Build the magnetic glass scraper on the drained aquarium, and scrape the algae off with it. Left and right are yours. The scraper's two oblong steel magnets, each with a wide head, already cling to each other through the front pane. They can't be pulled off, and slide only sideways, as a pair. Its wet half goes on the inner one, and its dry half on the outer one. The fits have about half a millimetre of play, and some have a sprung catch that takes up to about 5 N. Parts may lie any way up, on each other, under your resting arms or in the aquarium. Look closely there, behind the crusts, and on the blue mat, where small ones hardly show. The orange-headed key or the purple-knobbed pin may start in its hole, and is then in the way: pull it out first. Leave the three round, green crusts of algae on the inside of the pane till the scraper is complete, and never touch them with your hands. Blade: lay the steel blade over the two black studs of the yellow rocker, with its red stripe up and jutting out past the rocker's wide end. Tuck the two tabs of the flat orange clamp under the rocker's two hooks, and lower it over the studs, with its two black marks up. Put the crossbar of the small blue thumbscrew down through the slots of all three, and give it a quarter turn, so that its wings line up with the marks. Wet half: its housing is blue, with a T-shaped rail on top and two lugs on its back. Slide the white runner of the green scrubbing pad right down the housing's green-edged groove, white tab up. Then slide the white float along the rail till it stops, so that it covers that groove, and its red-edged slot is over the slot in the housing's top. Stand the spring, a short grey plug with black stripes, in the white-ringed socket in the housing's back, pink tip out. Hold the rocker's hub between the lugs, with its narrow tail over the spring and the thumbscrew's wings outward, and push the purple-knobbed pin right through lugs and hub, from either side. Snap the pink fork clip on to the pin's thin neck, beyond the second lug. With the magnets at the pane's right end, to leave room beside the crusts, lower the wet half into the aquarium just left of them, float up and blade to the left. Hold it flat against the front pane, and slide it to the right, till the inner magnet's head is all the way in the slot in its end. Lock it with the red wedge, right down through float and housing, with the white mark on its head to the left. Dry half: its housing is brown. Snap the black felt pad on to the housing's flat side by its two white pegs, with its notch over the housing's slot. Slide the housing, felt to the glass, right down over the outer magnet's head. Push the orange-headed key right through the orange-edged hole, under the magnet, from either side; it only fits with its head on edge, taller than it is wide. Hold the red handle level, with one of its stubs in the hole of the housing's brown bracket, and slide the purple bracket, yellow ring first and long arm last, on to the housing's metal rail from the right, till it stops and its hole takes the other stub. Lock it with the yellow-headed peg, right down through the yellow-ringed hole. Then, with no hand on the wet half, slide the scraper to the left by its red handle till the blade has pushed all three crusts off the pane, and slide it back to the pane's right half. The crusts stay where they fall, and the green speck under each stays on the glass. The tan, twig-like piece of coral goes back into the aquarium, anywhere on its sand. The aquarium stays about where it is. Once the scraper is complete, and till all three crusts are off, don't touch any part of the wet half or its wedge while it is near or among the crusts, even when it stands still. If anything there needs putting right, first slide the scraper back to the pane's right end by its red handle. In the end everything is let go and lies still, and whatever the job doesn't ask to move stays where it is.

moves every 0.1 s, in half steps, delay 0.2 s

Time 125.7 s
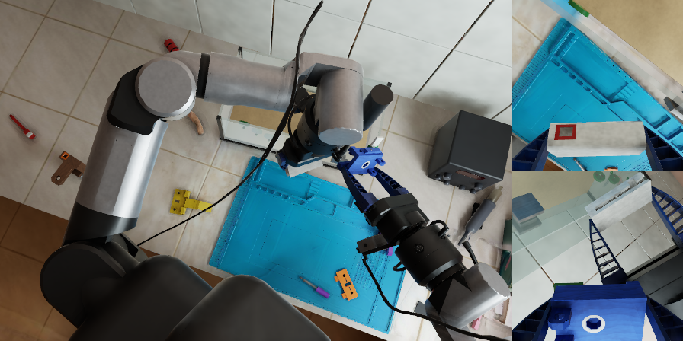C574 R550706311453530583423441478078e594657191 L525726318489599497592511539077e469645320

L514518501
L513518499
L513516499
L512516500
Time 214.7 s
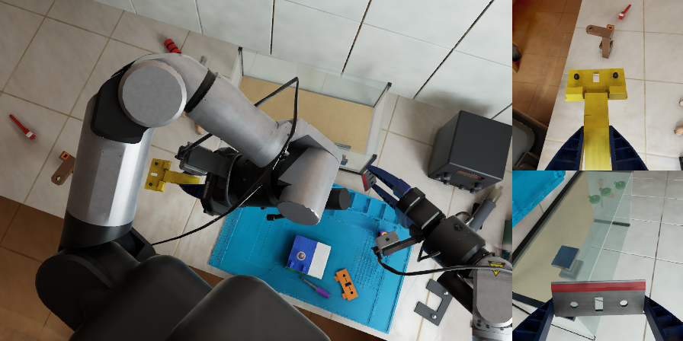C574 R561722311440535572469407520076e586691194 L465703303423562516520500598021e467630315

L499504494499498498490e497502502
L497518483493490497490e493508507
L497534464487480494490e488518515
L498548450482470490490e480526524
L501556433477462489490e471534529
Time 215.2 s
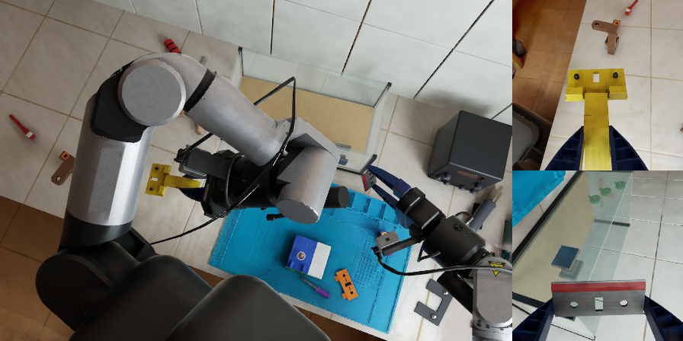C574 R561722311440535572469407520076e586691194 L465707299424565508513504599021e465632316

L508560418473452486490e466542533
L518558407471442487490e459548532
L529552402470432490490e452552532
L544546403470424493490e446556531
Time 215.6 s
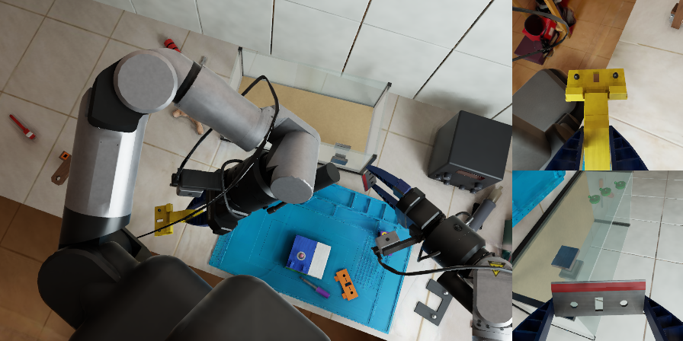C574 R561722311440535572469407520076e586691194 L467719282435570470480522596021e458640322

L559538412472418496490e441558527
L572532430475414501490e435558521
L580530451476410507490e432554516
L584532477478406514490e430550508
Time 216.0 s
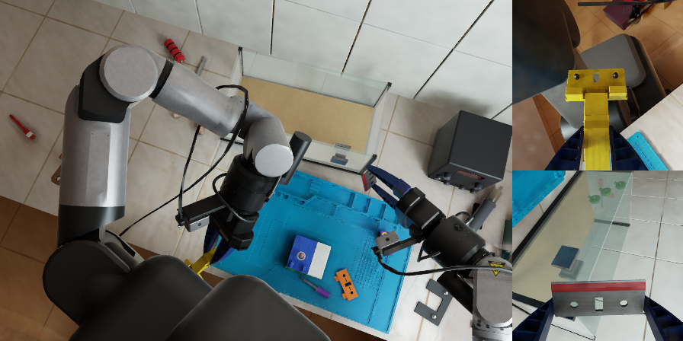C574 R561722311440535572469407520076e586691194 L480728264470562427432540562021e447651327

L581536506481406519490e427546503
L575544534483406522490e425540497
L561552557487410524490e428532493
L539562572489414528490e432526488
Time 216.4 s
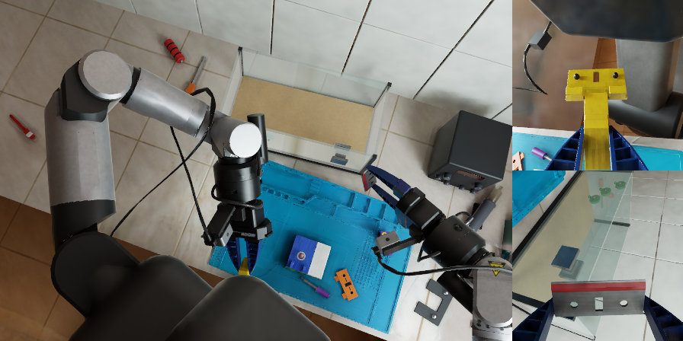C574 R561722311440535572469407520076e586691194 L499736264521550416406534497021e432660328

L520566582490420530490e438520486
L499566583492428529490e444514485
L486564581495436526490e451508485
L474560572494446525490e460506485
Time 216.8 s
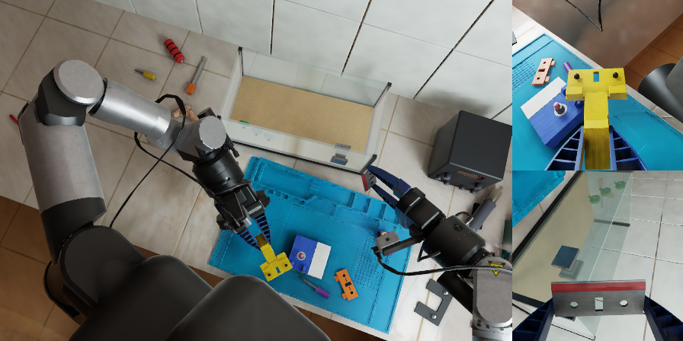C574 R561722311440535572469407520076e586691194 L504749281555554436420514442021e420665326

L470548558495458519490e469504488
L473536544498470515490e478502490
L482522525499482510490e487500494
L495508510499494503490e495500499
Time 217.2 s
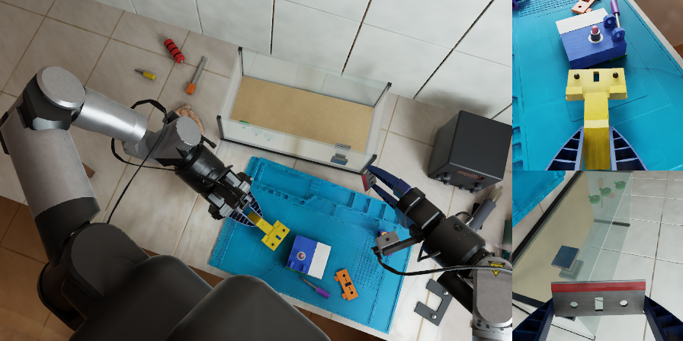C574 R561722311440535572469407520076e586691194 L499760293564561454441501419021e413666323

hold
hold
hold
hold
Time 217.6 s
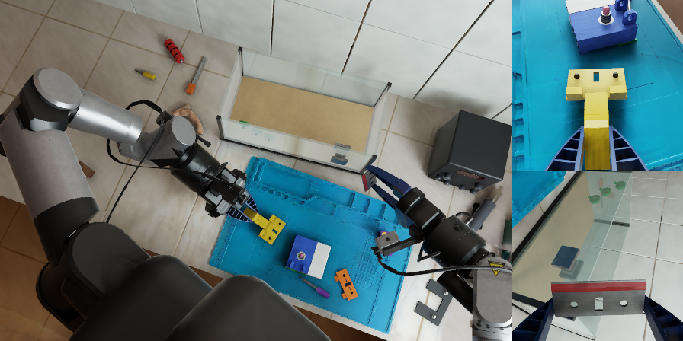C574 R561722311440535572469407520076e586691194 L498761295565562455443500418021e412666323

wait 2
L500504500
L500506500
L500508500
L500508500
L500506500
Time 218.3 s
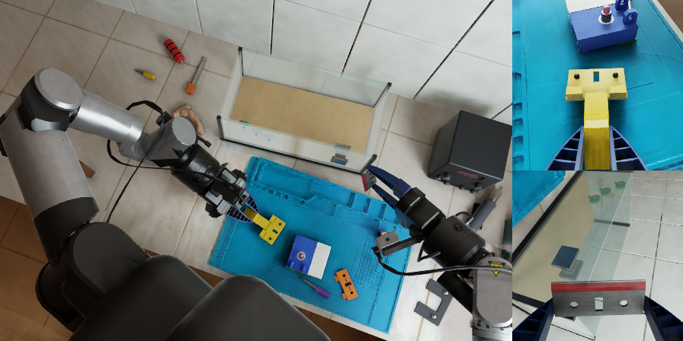C574 R561722311440535572469407520076e586691194 L498762295565562455443500418021e412667323

L500506500
L500508500
L500510500
L500506500
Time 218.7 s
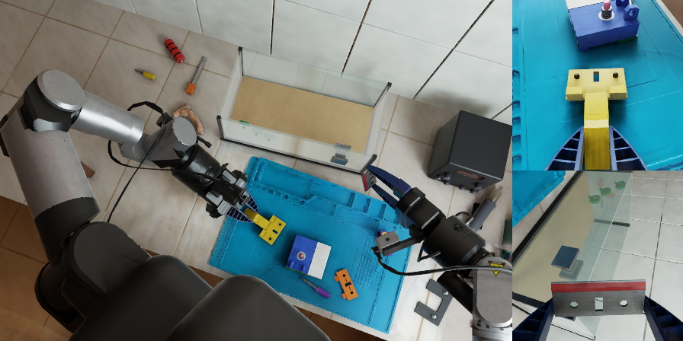C574 R561722311440535572469407520076e586691194 L498763295565562455443500418021e412668323

hold
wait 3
R514464484
R528426469
R536406464
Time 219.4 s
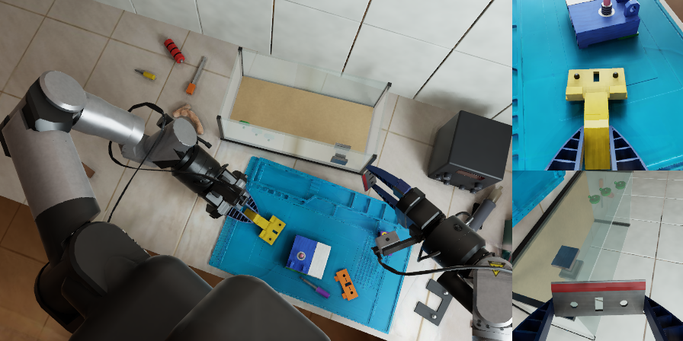C574 R561720310440535572470407520076e587689193 L498764295565562455443500418021e412668323

R533406461
R519444477
R506482494
hold
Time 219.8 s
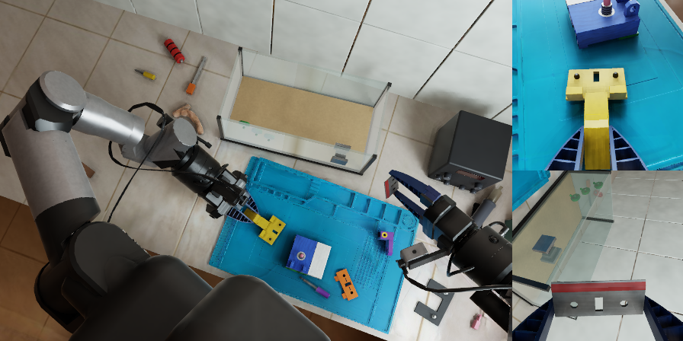C574 R568703303440535572469407520076e590682187 L498764295565562455443500418021e412668323

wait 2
R488506503499496498490e500504507
R458524507498486492490e498506524
R414542513498472485490e498508546
R375562513496460474490e494508567
